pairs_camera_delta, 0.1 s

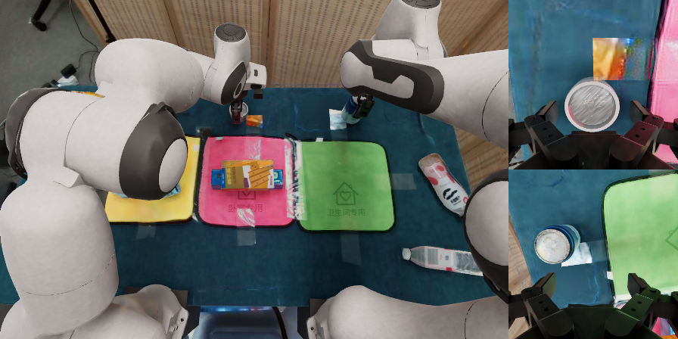R 287 -188 823, 0 34 94, -17 92 -34, 84. L -54 -197 974, 0 34 94, 0 94 -34, 85. Camera 880, 0 -34 -94

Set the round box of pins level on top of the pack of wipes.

R: position x=+0 y=+0 z=+0 grip=+1 | L: position x=+1 y=+0 z=+7 rotation rx=+0.2 ry=+0.2 rz=+0.0
